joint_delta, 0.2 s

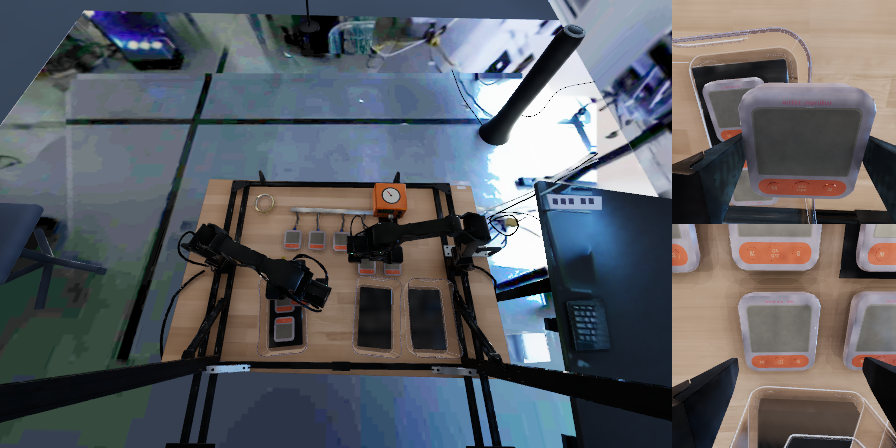R joints 2 108 84 -68 0 92, -9 -116 86, 0 -1 -100, -1 -100 1, 79. L joints -23 108 96 -79 0 -114, -140 138 143, 0 1 -100, 1 -100 -1, 70. Camera -275 24 1013, 41 0 -91, 1 -100 1

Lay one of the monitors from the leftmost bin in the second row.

R503376426447500505501 L594576599478498604486
